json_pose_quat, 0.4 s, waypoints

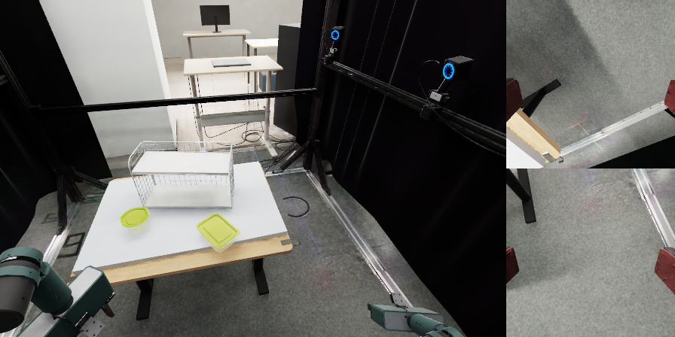R 597 -410 -20, 58 -1 -81, -5 -100 -2, 86. L 457 356 170, 0 2 -100, -94 33 0, 86. Base. Head 0 36. Camera 252 0 776, 80 1 -59, 1 -100 0
{"right": {"position": [0.597, -0.410, -0.020], "rotation": [0.002, -0.952, 0.028, -0.305], "gripper": 0.086}, "left": {"position": [0.457, 0.356, 0.170], "rotation": [0.005, -0.577, 0.817, 0.006], "gripper": 0.086}, "base": [0.000, 0.000, 0.000], "head": [0.000, 0.631]}

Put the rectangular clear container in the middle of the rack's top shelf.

{"left": {"rotation": [0.007, -0.580, 0.815, 0.006]}, "base": [0.018, 0.007, -0.035]}
